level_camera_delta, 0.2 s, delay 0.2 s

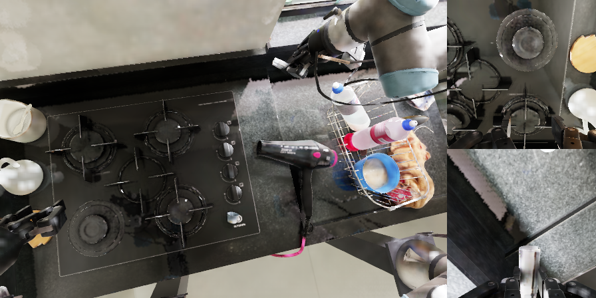R 239 558 329, -27 96 12, -41 -1 -91, 24. L -305 467 -52, -6 94 34, -98 0 -19, 54. Camera 671, 9 98 15, 100 -10 0

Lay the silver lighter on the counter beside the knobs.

R432572410500500500476 L500500500500500500499
